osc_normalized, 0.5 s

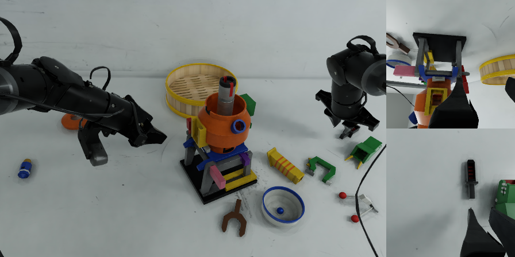R 527 -360 68, 25 -37 -89, -82 -57 1, 26. L 433 97 133, 35 -61 -71, 86 51 -1, 63. Camera 14 19 515, 74 -1 -67, 0 -100 1

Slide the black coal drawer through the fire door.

[-0.006, -0.003, -0.002, 0.000, 0.000, 0.000, 0.48, 0.000, 0.000, 0.000, 0.000, 0.000, 0.000, -0.26]
